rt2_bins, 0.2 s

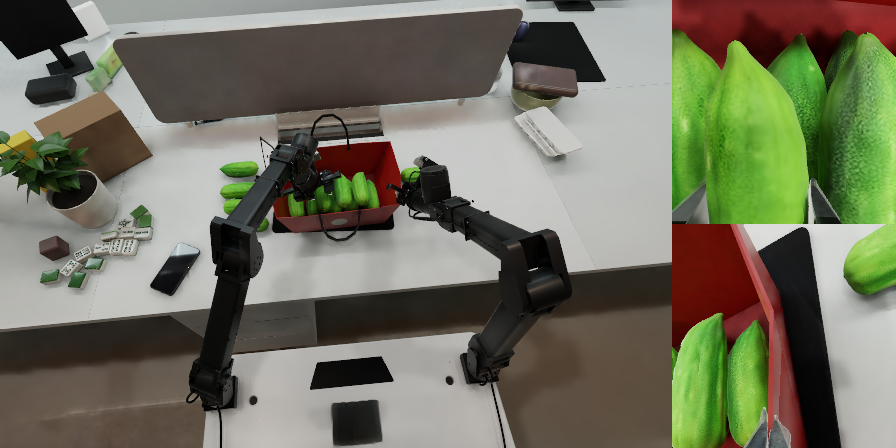R 457 -186 110, 71 28 -65, -15 -84 -53, 3. L 496 34 77, 20 -33 -92, 2 -94 34, 46. Camera -99 29 918, 50 -3 -86, -9 -100 -2

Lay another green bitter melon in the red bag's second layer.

0 128 128 128 128 128 128 255 127 128 128 128 128 128 255
